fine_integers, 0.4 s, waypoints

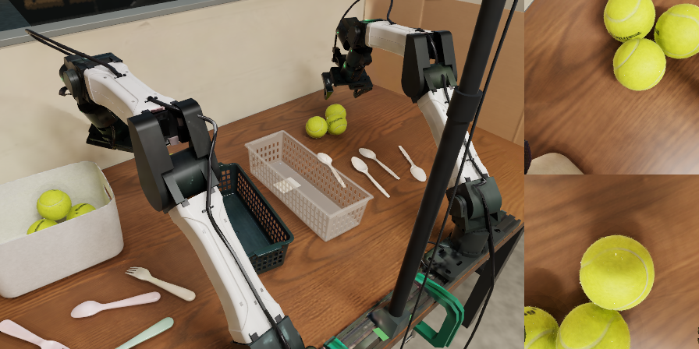R 545 -448 112, 38 -15 -91, -44 -90 -3, 92. L 545 205 177, 36 -38 -85, -79 -61 -6, 91. Camera -193 437 655, 63 -49 -60, -61 -79 1
54474,-44840,11232,29358,-6852,6366,9200,54549,20511,17695,25578,-12857,7548,9147

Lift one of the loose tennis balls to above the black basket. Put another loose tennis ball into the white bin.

54479,-44831,11216,29357,-6858,6392,9200,56102,16029,10356,22434,-14961,7748,9192
